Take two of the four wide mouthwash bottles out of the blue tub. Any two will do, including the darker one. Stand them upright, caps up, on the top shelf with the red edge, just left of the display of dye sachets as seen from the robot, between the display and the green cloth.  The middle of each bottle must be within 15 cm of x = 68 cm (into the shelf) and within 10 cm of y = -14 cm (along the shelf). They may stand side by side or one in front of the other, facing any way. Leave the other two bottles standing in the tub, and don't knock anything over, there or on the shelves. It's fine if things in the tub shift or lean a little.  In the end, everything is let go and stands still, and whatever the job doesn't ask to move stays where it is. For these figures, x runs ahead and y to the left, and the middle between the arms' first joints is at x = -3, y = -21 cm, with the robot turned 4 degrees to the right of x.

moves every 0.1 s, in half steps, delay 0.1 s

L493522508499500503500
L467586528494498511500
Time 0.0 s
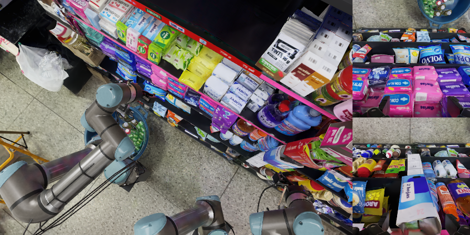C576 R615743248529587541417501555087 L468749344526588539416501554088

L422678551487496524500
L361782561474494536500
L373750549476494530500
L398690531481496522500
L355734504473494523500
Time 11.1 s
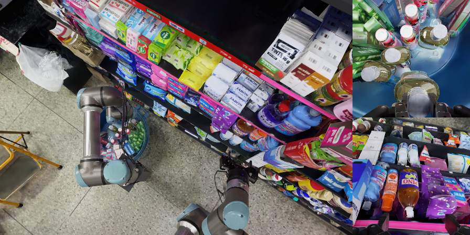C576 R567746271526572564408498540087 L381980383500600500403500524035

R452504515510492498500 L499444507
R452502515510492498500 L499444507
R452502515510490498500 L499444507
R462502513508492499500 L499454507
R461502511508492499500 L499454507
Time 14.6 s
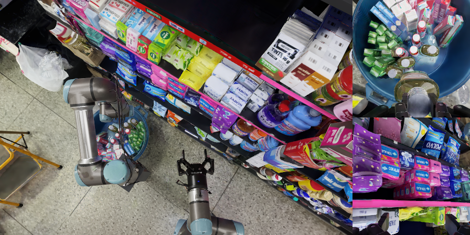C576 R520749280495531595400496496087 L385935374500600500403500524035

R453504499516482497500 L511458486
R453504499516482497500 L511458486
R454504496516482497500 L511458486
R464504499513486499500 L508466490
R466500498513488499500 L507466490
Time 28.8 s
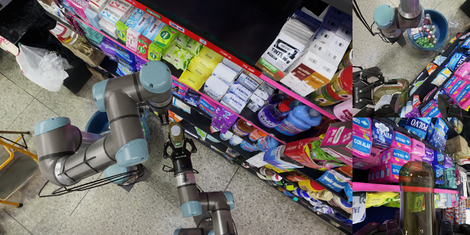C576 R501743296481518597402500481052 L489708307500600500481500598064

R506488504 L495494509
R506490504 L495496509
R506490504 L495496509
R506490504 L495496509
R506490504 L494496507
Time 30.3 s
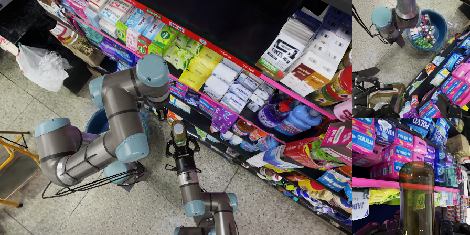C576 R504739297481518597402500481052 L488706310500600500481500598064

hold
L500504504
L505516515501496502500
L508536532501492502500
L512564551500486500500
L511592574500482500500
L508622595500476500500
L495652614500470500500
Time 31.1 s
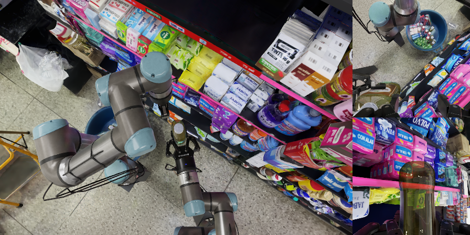C576 R504739297482518597402500481052 L489712316500600500476500597064

L478682631500466500500
L454710641500462500500
L456670610502470499500
L433688609502468499500
L408708607502464499500
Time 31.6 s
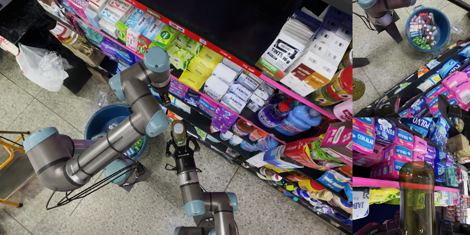C576 R504739297482518597402500481052 L486738334500600500461500592064

L419668583500472500500
L390698583500466500500
L361720572500464500500
L383678553500470500500
L354704542500466500500
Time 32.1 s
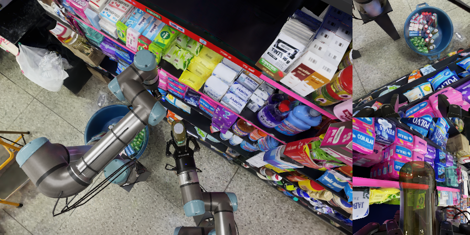C576 R504739297482518597402500481052 L472767348500600500446500584064

L332720521500464500500
L363678512500470500500
L338696492500468500500
L325702467500466500500
L360660467502472499500
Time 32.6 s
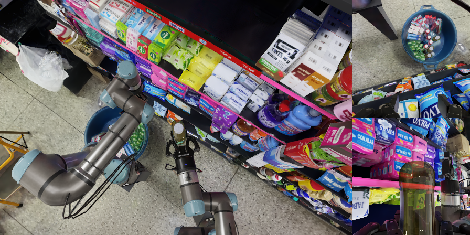C576 R504739297482518597402500481052 L450796352500600500432500573064

L345672445502470499500
L345672423502468499500
L337676402500468500500
L372638417500474500500
L381628407500476500500
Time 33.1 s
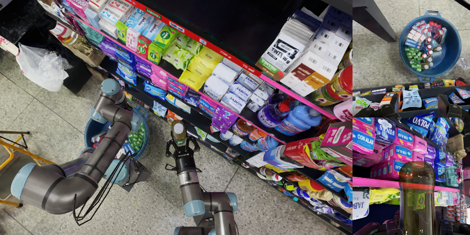C576 R504739297482518597402500481052 L426823343500600500421500561064

L395614403500478500500
L404606401500478500500
L419590407500480500500
L440568426500484500500
L462544449500490500500
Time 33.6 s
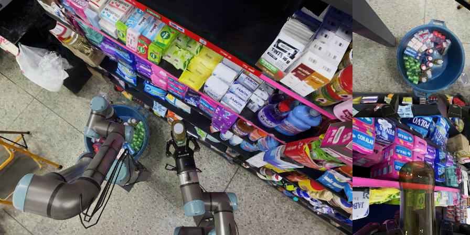C576 R504739297481518597402500481052 L410840330500600500414500552064

L480526470
L491514484
L496506491
L498504496
hold
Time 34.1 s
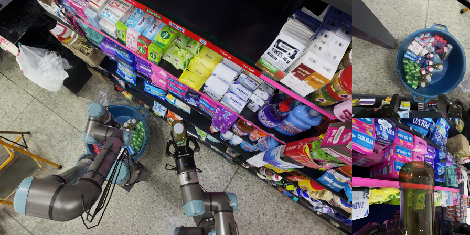C576 R504739297481518597402500481052 L407844325500600499413500549064

hold
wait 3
R502496504
R507482515500504500490
R512464532500508500490
R521438552500512500490
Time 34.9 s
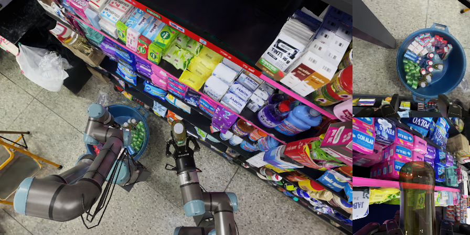C576 R504739298482518597402500482052 L407844325500600500413500549064

R529414573498516501490
R536388589498522501490
R544364601498526501490
R549342607497530499490
R552322610497534499490
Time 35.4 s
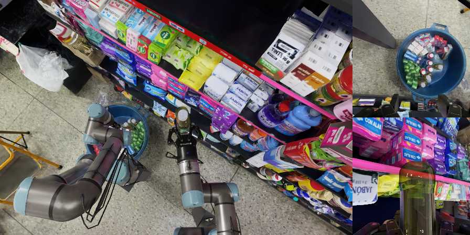C576 R508725309491518598400499491052 L407844325500600500413500549064

R553306608497536499490
R554294601498538501490
R554286590498540501490
R554282575498542501490
R553282559500542500490
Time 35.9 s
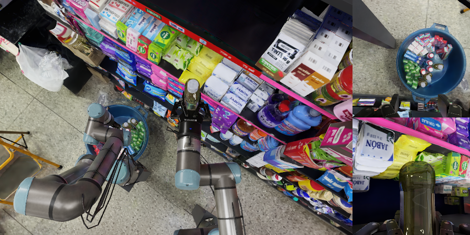C576 R516696325509519598400500509052 L407844325500600500413500549064

R552284542500542500490
R549290526500542500490
R548300509502540499490
R544314495502538499490
R541330484502536499490
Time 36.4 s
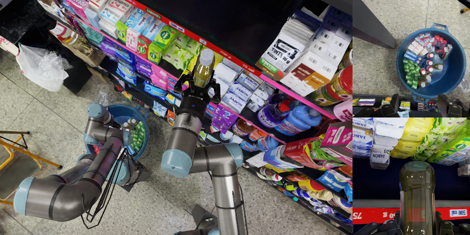C576 R524664331530519593405499531052 L407844325500600500413500549064

R537348475501532497490
R532368470501530497490
R528392470501524497490
R523414472502520499490
R516440477502514499490
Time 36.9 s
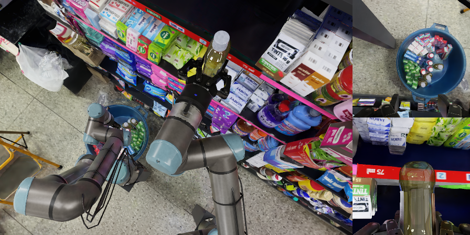C576 R530642328545518587411500546052 L407844325500600500413500549064

R511462486502510499490
R505480491
R503490497
R500496500
hold
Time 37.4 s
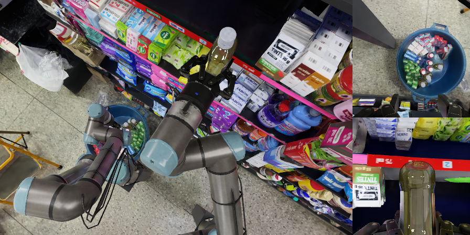C576 R531636326549517585414500550052 L407844325500600500413500549064

hold
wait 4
L499500503
L499500512
L497502528
L494504549
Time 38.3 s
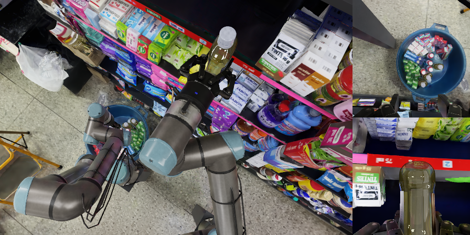C576 R531636326550517585414500551052 L407844325500600499413500549064

L490508570
L487516592502502499500
L480528612
L473544629500504500500
L464562644
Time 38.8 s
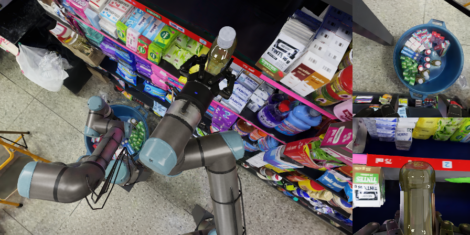C576 R531636326550517585414500550052 L405846336500600500413500549064

L456584654500504500500
L446610661
L433638662500504500500
L422666658
L409696649500506500500
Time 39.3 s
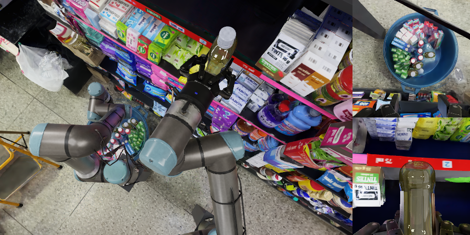C576 R531636326550517585414500550052 L399859359500600500414500551064

L427660610
L420680595
L413702579
L403738568500504500500
L420696547
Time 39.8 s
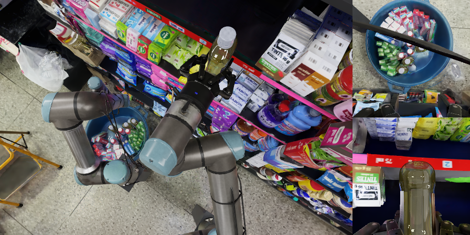C576 R531636326550517585414500550052 L387886376500600500415500553064

L415718530
L415734510500504500500
L433688502
L427712485
L427728465
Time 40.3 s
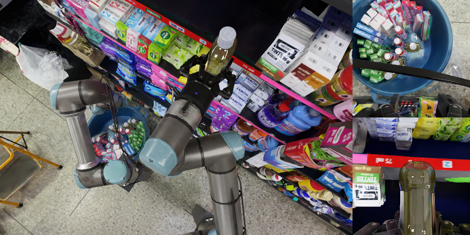C576 R531636326550517585414500550052 L375918381500600499416500555064

L424752444500504500500
L442702449
L446706434
L453702420
L457706405
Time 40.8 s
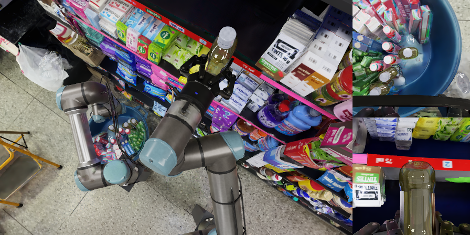C576 R531636326550517585414500550052 L365951375500600499417501556064

L462702397500502500500
L470686395
L478660402
L484628417
L489592437
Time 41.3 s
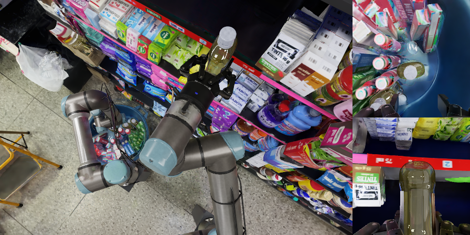C576 R531636326550517585414500550052 L360979361500600499418501557064

L494558459
L496534476
L496518486
L498508495
L498504496
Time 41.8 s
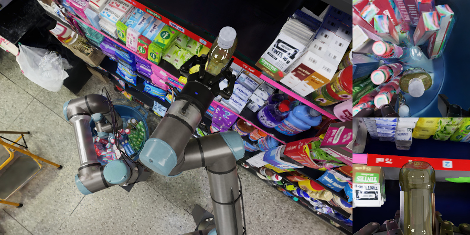C576 R531636326550517585414500550052 L359988355500600500418501557064

hold
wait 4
R507500510 L500510500500498500494
R513502518500502500490 L501522502500494500494
R521502528500504500490 L501534502500492500494
R525504535 L501542502500488500490
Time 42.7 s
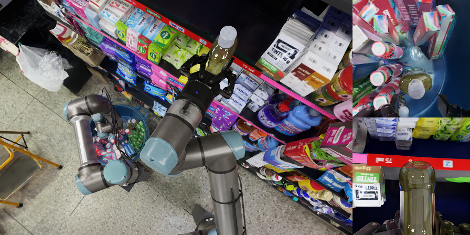C576 R532636326550517585414500551052 L359989354500600500417500556061

R528504538500506500490 L501546502500488500500
R527504540500508500490 L501548502500486500500
R528504542500508500490 L501548502500486500500
R530504541500508500490 L501548502500486500500
R523504531 L501536502500490500500
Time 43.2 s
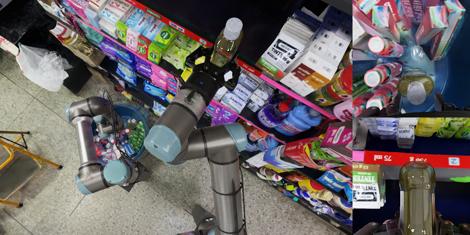C576 R536636332553517583415500553052 L359996355500600500414500551054

R523504531 L500536500500492500500
R524504533 L502538499
R524504533 L502538499
R520502530500502500490 L502532499
R519502527 L502526499
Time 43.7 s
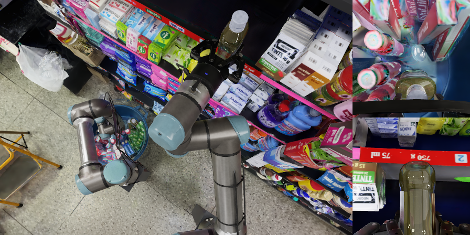C576 R539637337554517582417500555052 L359999355500600500412500547054

R519502528 L502520499500500500460
R520502530 L500516500500500500460
R523502536 L500512500500500500460
R524502538 L500508500
R527502540 L502504499500500500463
